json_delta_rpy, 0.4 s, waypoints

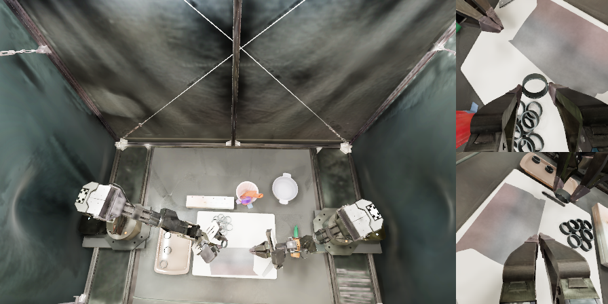R -97 -86 73, -10 93 -34, 86 25 44, 0. L -72 36 85, -14 -67 -73, -63 63 -45, 31. Camera -219 15 1234, 45 1 -89, 2 -100 0

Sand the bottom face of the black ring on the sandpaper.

{"right": {"position": {"x": -26.9, "y": -16.2, "z": -32.9}, "rotation": {"roll": -10.8, "pitch": 15.6, "yaw": -6.8}}, "left": {"position": {"x": -16.5, "y": 7.8, "z": -16.5}, "rotation": {"roll": 13.5, "pitch": -8.7, "yaw": -14.3}, "grip": 0.22}}
